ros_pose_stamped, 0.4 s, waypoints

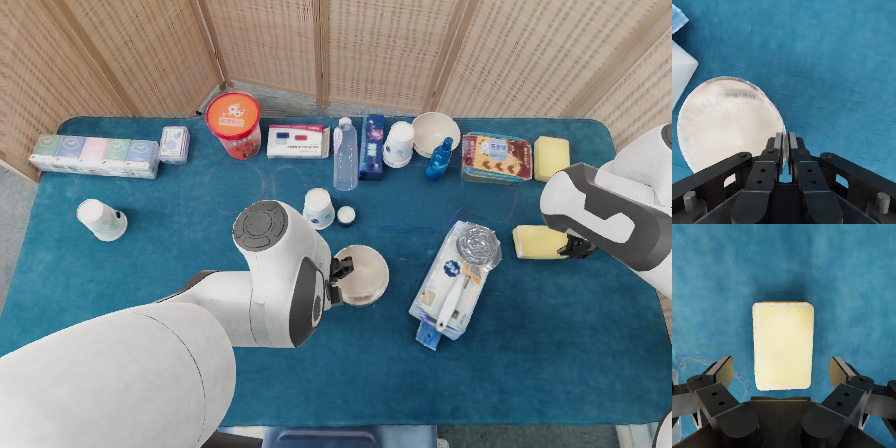R 584 -401 90, 0 -2 -100, -99 -12 0, 85. L 420 51 95, 6 -23 -97, -29 93 -24, 5. Camera 243 21 854, 36 4 -93, 13 -99 1
right_pose: {position: {x: 0.5838, y: -0.4010, z: 0.0902}, orientation: {x: 0.749, y: -0.663, z: 0.005, w: 0.006}}
right_gripper: {position: 0.0847}
left_pose: {position: {x: 0.4195, y: 0.0514, z: 0.0951}, orientation: {x: -0.149, y: 0.981, z: -0.121, w: 0.014}}
left_gripper: {position: 0.0046}

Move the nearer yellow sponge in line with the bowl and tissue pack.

right_pose: {position: {x: 0.5802, y: -0.3992, z: 0.0937}, orientation: {x: 0.750, y: -0.661, z: -0.001, w: 0.000}}
right_gripper: {position: 0.0846}
left_pose: {position: {x: 0.4235, y: 0.0454, z: 0.0904}, orientation: {x: -0.146, y: 0.982, z: -0.121, w: 0.017}}
left_gripper: {position: 0.0003}
